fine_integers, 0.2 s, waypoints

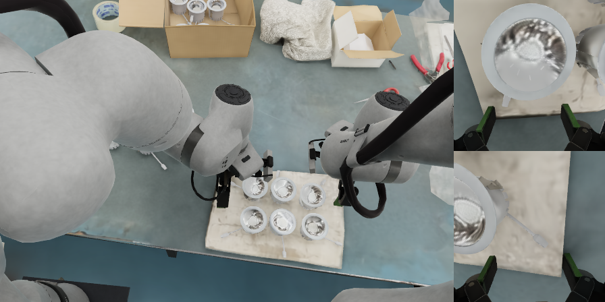R 374 -329 8, -18 0 -98, 98 1 -18, 86. L 331 -23 16, -20 -2 -98, -98 -4 20, 86. Camera 4 -1 888, 46 -3 -89, 9 -99 7
37368,-32902,780,-21157,-21416,1905,8552,33141,-2328,1589,21574,-20637,-2001,8560

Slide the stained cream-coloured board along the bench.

34188,-33149,789,-21020,-21482,1996,8560,31272,-2637,890,21667,-20655,-2002,8560
